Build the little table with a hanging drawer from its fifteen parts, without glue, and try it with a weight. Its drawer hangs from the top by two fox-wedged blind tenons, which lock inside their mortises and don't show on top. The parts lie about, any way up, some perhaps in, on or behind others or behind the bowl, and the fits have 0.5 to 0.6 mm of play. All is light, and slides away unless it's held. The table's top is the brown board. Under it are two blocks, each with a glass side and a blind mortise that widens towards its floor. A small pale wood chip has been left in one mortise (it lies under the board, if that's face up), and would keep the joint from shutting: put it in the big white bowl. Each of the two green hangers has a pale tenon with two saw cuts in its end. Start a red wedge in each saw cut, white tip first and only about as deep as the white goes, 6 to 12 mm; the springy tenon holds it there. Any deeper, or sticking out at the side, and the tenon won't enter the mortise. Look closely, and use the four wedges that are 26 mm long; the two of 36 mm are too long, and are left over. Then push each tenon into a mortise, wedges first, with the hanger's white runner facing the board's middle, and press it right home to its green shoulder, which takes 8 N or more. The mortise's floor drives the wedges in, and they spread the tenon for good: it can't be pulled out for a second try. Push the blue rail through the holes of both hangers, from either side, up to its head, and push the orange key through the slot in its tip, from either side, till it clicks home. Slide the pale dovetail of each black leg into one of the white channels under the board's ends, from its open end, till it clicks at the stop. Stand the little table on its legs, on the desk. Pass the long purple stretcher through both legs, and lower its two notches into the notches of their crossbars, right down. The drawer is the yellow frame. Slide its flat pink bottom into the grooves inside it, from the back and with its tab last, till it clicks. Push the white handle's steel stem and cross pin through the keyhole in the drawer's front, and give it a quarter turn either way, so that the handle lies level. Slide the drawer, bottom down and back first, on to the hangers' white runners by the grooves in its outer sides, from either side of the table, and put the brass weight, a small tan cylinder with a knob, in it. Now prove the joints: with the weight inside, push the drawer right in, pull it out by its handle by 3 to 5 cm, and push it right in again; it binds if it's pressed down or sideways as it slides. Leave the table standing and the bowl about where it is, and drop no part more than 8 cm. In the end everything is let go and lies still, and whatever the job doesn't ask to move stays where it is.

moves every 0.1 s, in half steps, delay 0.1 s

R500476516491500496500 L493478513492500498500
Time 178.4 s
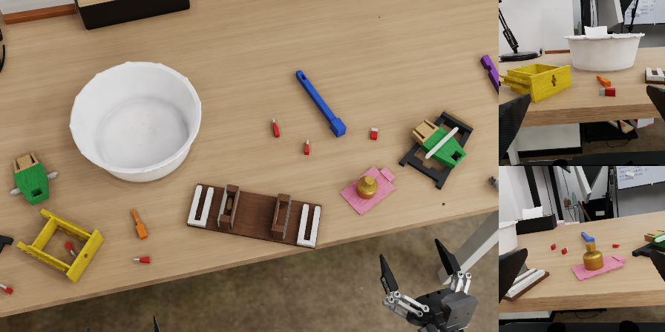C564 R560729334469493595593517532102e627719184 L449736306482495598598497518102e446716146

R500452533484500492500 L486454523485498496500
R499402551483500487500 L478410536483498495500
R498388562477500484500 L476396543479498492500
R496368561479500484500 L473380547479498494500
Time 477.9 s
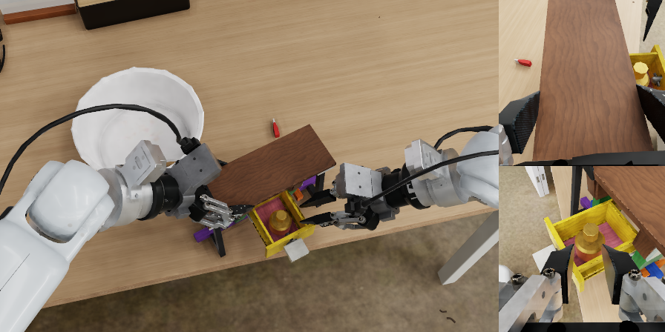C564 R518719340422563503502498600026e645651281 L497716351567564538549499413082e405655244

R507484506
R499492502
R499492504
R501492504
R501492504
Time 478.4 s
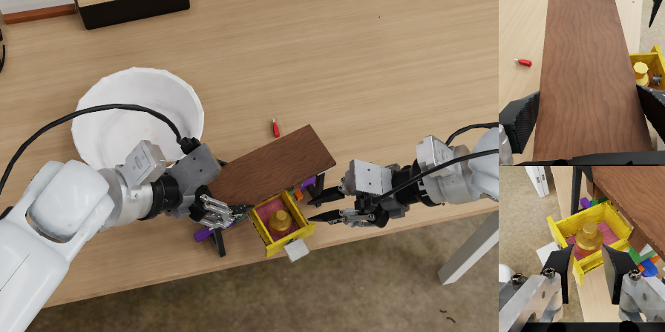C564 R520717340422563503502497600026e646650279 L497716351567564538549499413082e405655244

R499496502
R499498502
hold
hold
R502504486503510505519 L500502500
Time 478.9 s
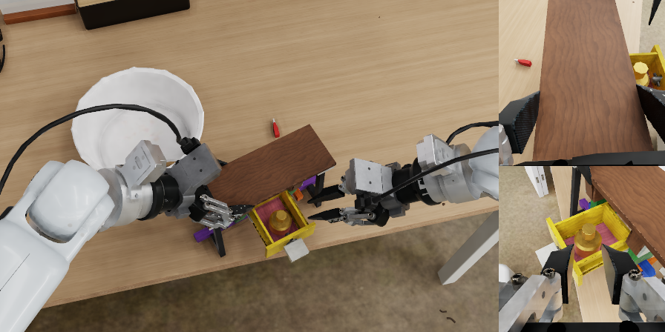C564 R520716340422563503502497600026e647651278 L497716351567564538549499413082e405655244

R504508470505520512519 L499506498
R503520441504526516513 L499508498
R503530426504528518500 L499510498498500501490
R501530418504528518500 L497512497e503486503
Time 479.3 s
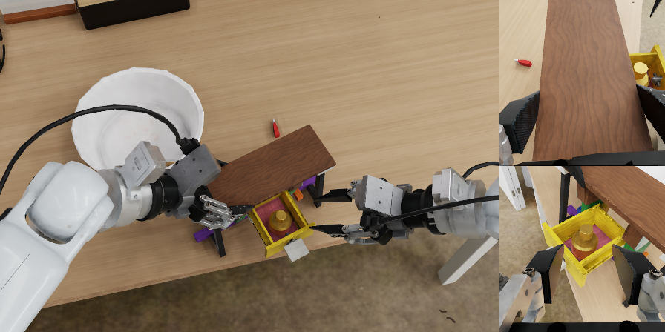C564 R521716337419554522520491598045e654653269 L497716351567564538549500413082e405655243

R502530422504530518500 L497514495e501484502
R499530427505530520500 L495516495
R498534435503530519500 L495518495497500503490
R498536446501532519500 L495518495
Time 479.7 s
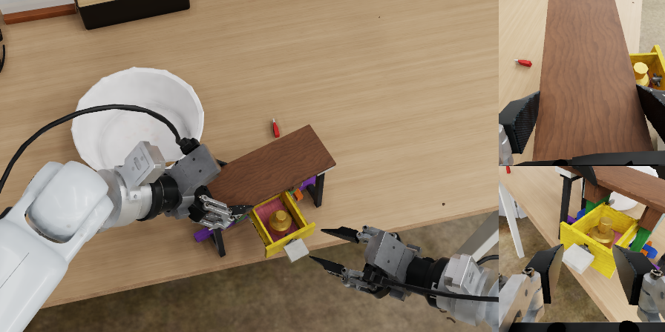C564 R522719327420540546545488589045e660657258 L497716351567563538549500413082e405653244

R495536455503532519500 L495518495
R489538464503530519500 L495516495
R488540474501532519500e460568566 L495516495
R488540484501532519500e447586567 L495516495e503486503
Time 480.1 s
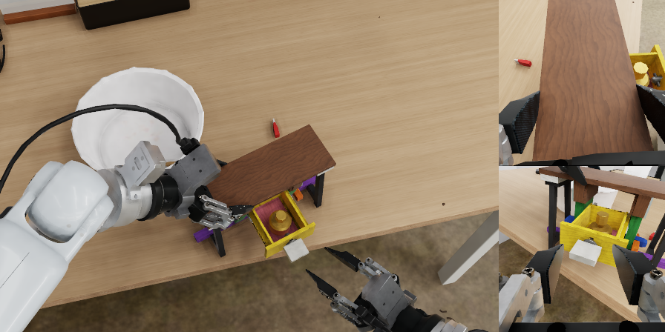C564 R522722323430524568568490573045e655664265 L497716351567564538549500413082e405652244

R487538493503532519500 L495516495e503484503
R490536499502528515500 L495516495
R488536497501524513500 L497516495
R492526500501520511500 L497514495
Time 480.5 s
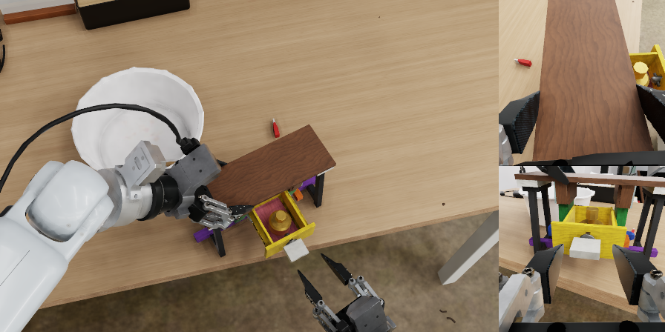C564 R521725324445512583583497555045e644681277 L497716351567564538549500413082e406650244

R494526498500514508500e472566495 L495514495
R499518498501506504500e491540485 L495516495
R503516497 L495516495
R501512496 L495514495
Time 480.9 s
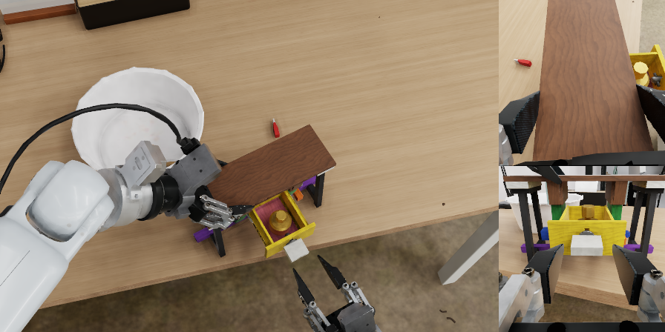C564 R520727324452507587587501549045e638691278 L497716351567564538549500413082e406650244

R502510494 L495514495
R502510494 L495516495
R500510494 L495516495
R501508496 L497514495
R501506498 L495514495
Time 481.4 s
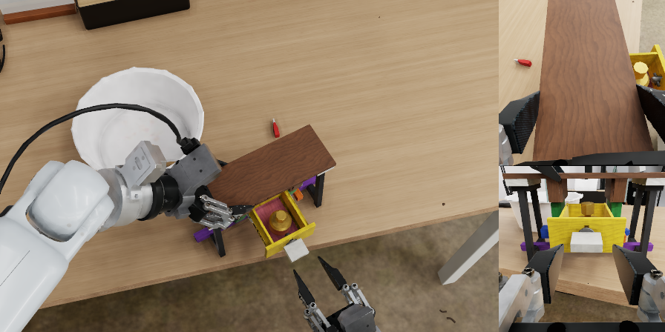C564 R520728324452508587588501548045e638691278 L497716351567564538549500413082e406650244

L495516495
L495516495
L495514495
L495514495
L495516495
R490502514 L495516495
R482506528503498503500 L495514495
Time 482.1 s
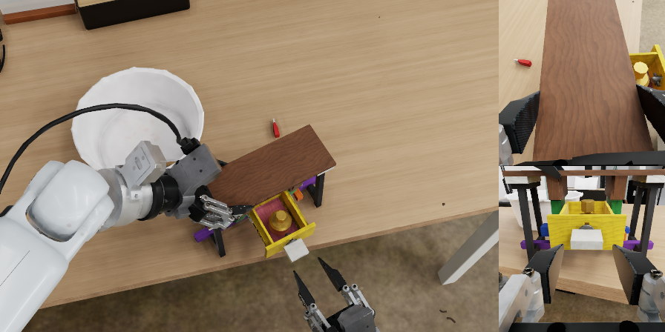C564 R520729324452508587587501548045e638692278 L497716351567564538549500413082e406650244

R481500534 L497514495
R486496536e495514495 L495516495
R489490526e501516488 L495516495
R498498516 L495514495
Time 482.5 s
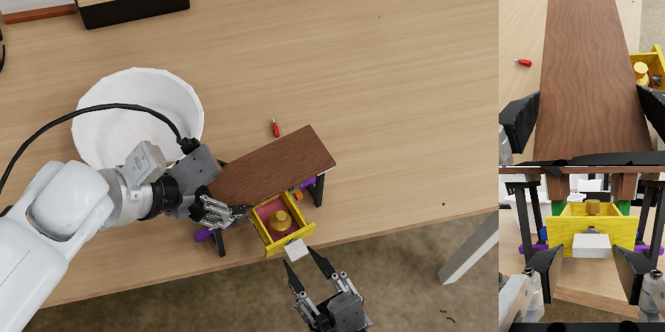C564 R516730329450506587587501550045e636693279 L497716351567564538549500413082e406650244

R500502508 L495514495
R499500504 L495516495
R499500502500500500460 L495516495
R499500502500500500460e502506492 L497514495
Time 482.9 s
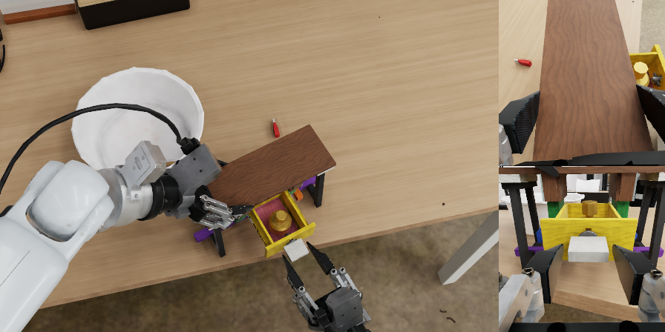C564 R516730331451506587587501549039e636695278 L497716351567564538549500413082e406650244

R499500502500502500467e502508492 L495514495
R502500501500502500469 L495516495
R502500501500500500469 L495516495
R501500502500500500469 L495514495
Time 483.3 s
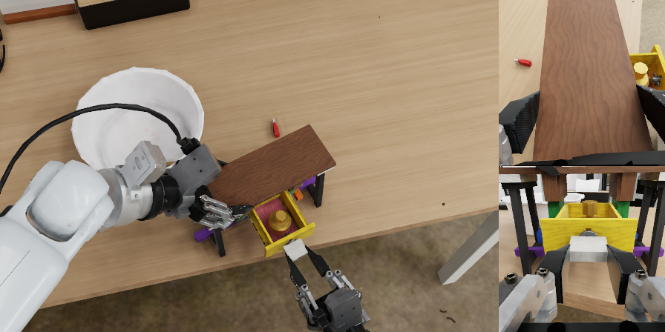C564 R516730331451506587587502549032e636695277 L497716351567564538549500413082e406650244

R501498502 L495514495
L495516495
R500500500 L495516495
L495514495
L495514495
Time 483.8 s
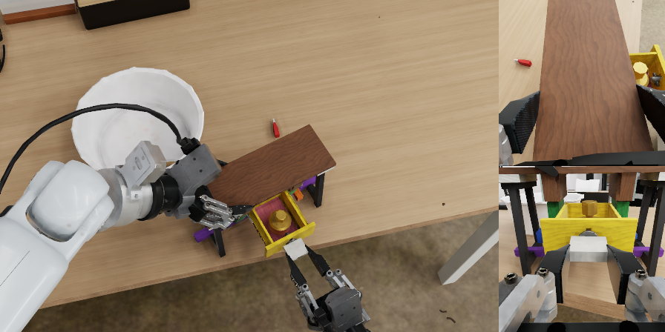C564 R516730331451506587587502549032e636695277 L497716351567564538549500413082e406650244

L495516495
L495516495
L495514495
L495514495
L495516495
L495516495
L495514495
L495514495
R494498509 L495516495
R488496515 L495516495
R485496525 L495514495
R484496531 L498516493
R483494533 L500516492
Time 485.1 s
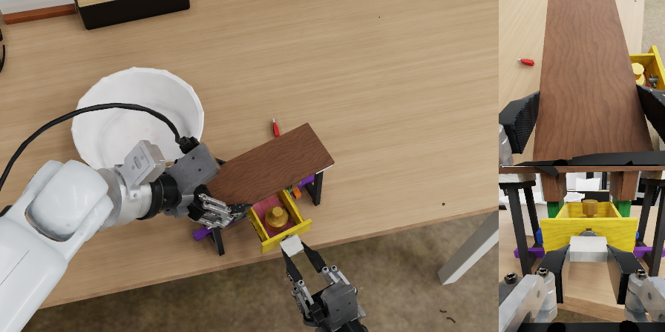C564 R514730333451507587587502549032e635696278 L497716352567564538550501413082e406650244

R483494533e491508502 L501516490
R488496522e497508497 L501516490
R492496516 L501516490
R490496516 L501516490
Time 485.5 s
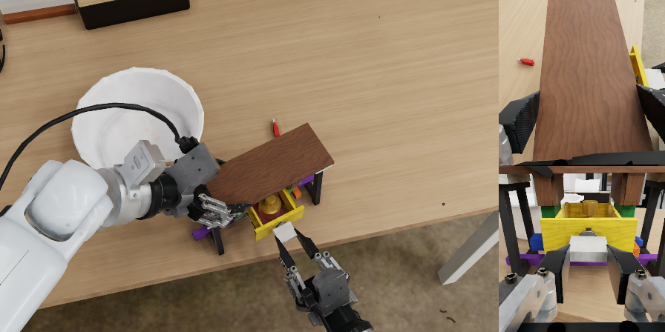C564 R512730338451506587587501549032e633697279 L497716352567564538550500413082e406650244

R489496518 L501516490
R493496513 L501516490
R493496513 L501516490
R490496516 L501516490
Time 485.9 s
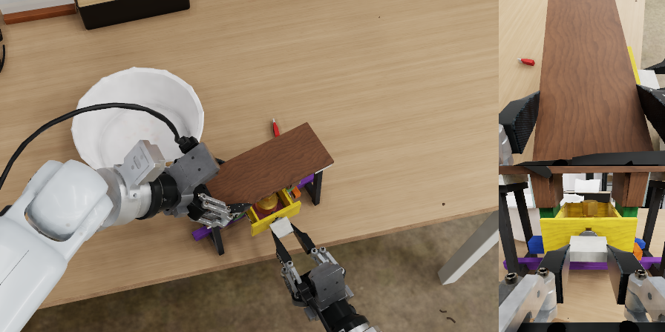C564 R510730340451506587587502549032e632698280 L497716352567564539550501413082e406650244

R489496518 L501516490
R489496518 L501516490
R493498513 L501516490
R496498507 L501516490
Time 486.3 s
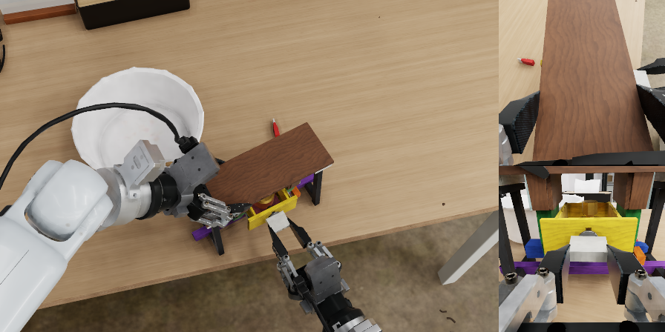C564 R509730342451506587587502549032e631698281 L496716352567564539550500413082e406650244

R497498503 L503516490
R497498503 L503516490
R497498503 L501516490
R497498503 L501516490
R497498503 L503516490
R497498503 L503516490
R497498503 L501516490
R497498503 L501516490
R497498503 L503516490
R497498503 L503516490
R497498503 L501516490
R503496495 L501516490
R509496488 L503516490
R513496481 L501516490
R515498475 L500516492
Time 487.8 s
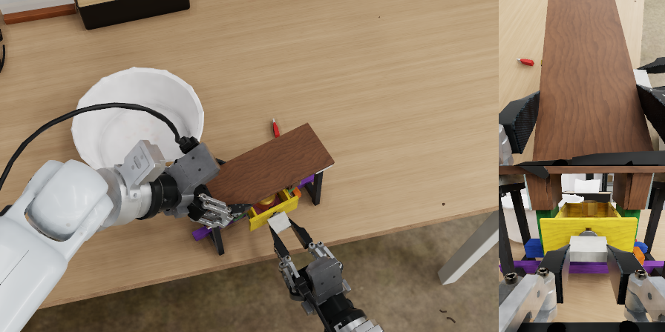C564 R510730342451506587587501549032e632697280 L497716352567564538550500413082e406650244

R513498474 L500516492
R510498478 L500516492
R509498480 L500516492
R506498487 L500516492
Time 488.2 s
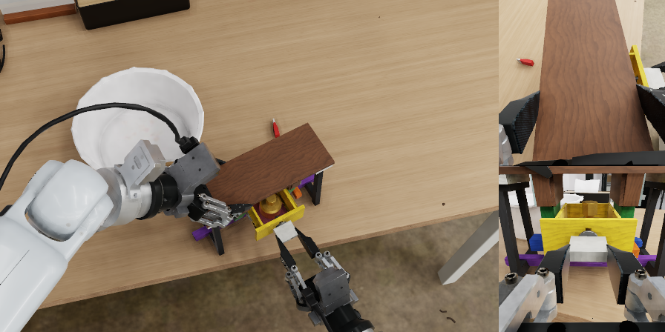C564 R512730338451506587587501549032e634697279 L497716352567564538550500413082e406650244

R506498487 L500516492
R508498486 L500516492
R508496484 L500516492
R507498483e511508482 L500516492
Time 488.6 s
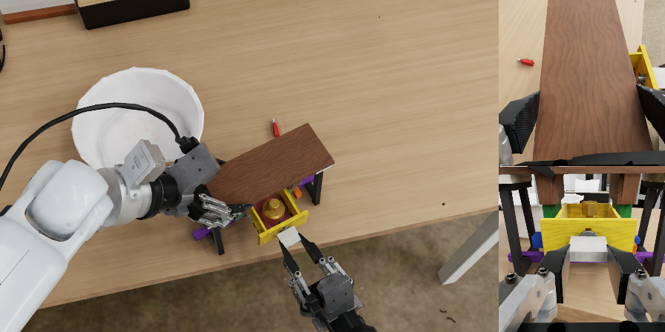C564 R513730335451506587587501549032e635697277 L497716352567564538550500413082e406650244

R505498489e508508484 L500516492
R502498494 L500516492
R501496498 L500516492
R501496498 L500516492
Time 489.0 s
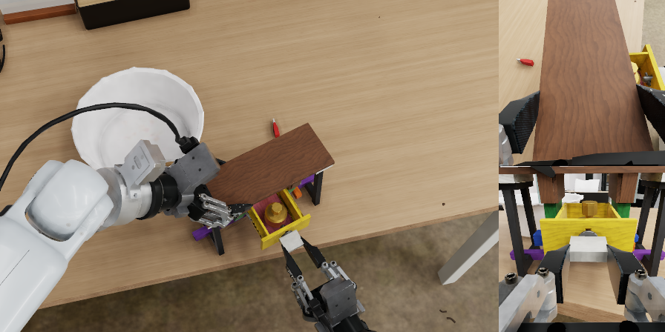C564 R514730334451506587587501549032e636698276 L497716352567564538550500413082e406650244

R501496498 L500516492
R501496498 L500516492
L500516492
L500516492
L500516492
L500516492
L500516492
L500516492
L500516492
R494500507 L500516492
R491500512 L500516492
R487500519 L500516492
R486498523 L500516492
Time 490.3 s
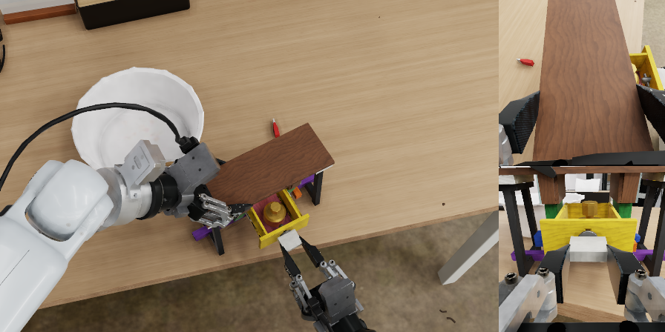C564 R513730335451506587587502549032e636698276 L497716352567564538550500413082e406650244

R485496527 L501516490
R487498527 L501516490
R491498518 L501516490
R492498514 L501516490
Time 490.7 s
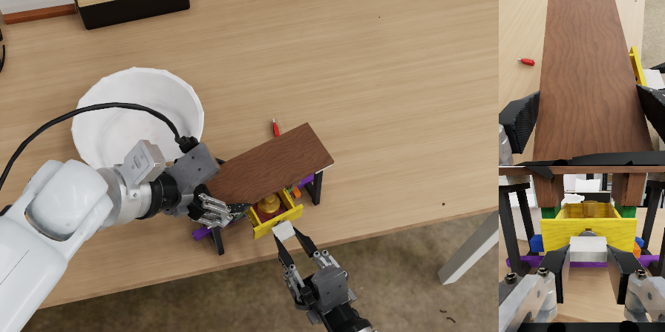C564 R511730339451506587587502549032e634699278 L497716352567564538550500413082e406650244

R490498516 L501516490
R489498518 L501516490
R489498518 L501516490
R489498518 L501516490
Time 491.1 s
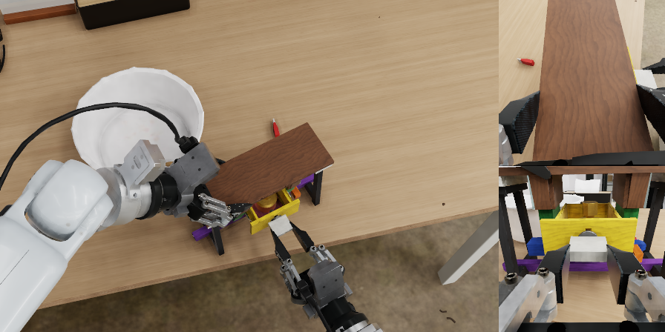C564 R510730341451506587587502549032e633699279 L497716352567564538550500413082e406650244

R489498518 L501516490
R493498513 L501516490
R494498509e499506498 L501516490
R494498507e499506498 L501516490
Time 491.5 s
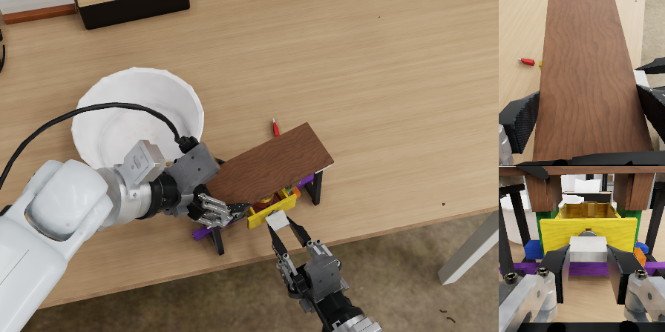C564 R509730343451506587587502549032e632699279 L496716352567564539550500413082e406650244

R497500505 L503516488
R497500503 L503516488
R497498503 L503516488
R497498505 L503516488
R497500505 L503516488
R497500503 L503516488
R497498503 L503516488
R497498503 L504516486
R497500503 L504516486
R497500503 L503516488
R497498505 L503516488
R499500502 L502508494498500499490
R500500500 L500500500
R500500500500500500518 L500500500500500500518
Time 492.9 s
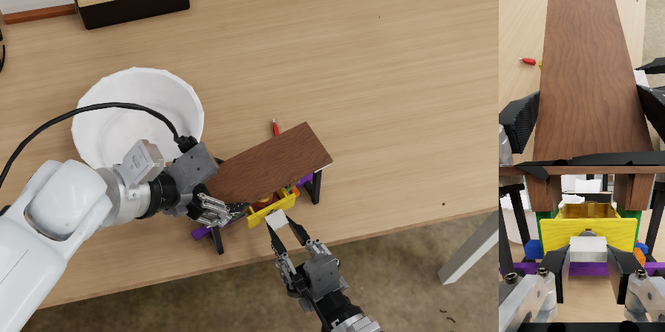C564 R508730343451506587587502549032e632700279 L496716352566564539550500413082e405650244

R499500502500500500518 L501502498500500500518
R499500502500500500515 L501500498500500500516
R500504500500500500505 L502496501500500500505
R500504500 L501494502
